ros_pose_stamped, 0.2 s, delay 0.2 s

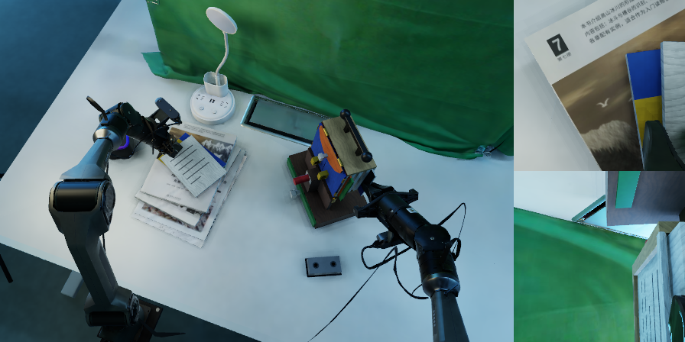R 444 -139 181, 61 53 -59, -62 78 6, 4. L 440 376 63, 30 -31 -90, -48 -87 13, 21. Camera 31 -19 1020, 39 15 -91, 35 -94 0
right_pose: {position: {x: 0.4436, y: -0.1389, z: 0.1805}, orientation: {x: -0.282, y: 0.845, z: 0.173, w: 0.421}}
right_gripper: {position: 0.0038}
left_pose: {position: {x: 0.4405, y: 0.3757, z: 0.0627}, orientation: {x: 0.948, y: -0.229, z: 0.188, w: 0.116}}
left_gripper: {position: 0.0211}

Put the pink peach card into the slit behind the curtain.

right_pose: {position: {x: 0.4438, y: -0.1388, z: 0.1805}, orientation: {x: -0.281, y: 0.844, z: 0.174, w: 0.422}}
right_gripper: {position: 0.0000}
left_pose: {position: {x: 0.4432, y: 0.3758, z: 0.0537}, orientation: {x: 0.948, y: -0.226, z: 0.192, w: 0.116}}
left_gripper: {position: 0.0199}
